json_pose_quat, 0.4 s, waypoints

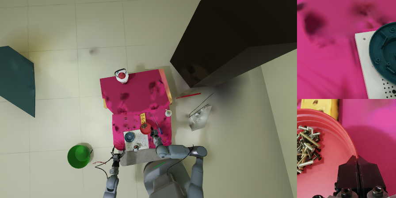R 561 -140 61, 65 2 -76, -27 -93 -26, 2. L 552 247 117, 72 -37 -59, -46 -89 0, 101. Camera 799 -228 1154, 5 -3 -100, -46 -89 0
{"right": {"position": [0.561, -0.140, 0.061], "rotation": [0.076, -0.922, 0.177, -0.337], "gripper": 0.002}, "left": {"position": [0.552, 0.247, 0.117], "rotation": [0.108, 0.866, -0.210, 0.440], "gripper": 0.101}}

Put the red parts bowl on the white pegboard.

{"right": {"position": [0.520, -0.074, 0.055], "rotation": [0.086, -0.927, 0.144, -0.335], "gripper": 0.000}}
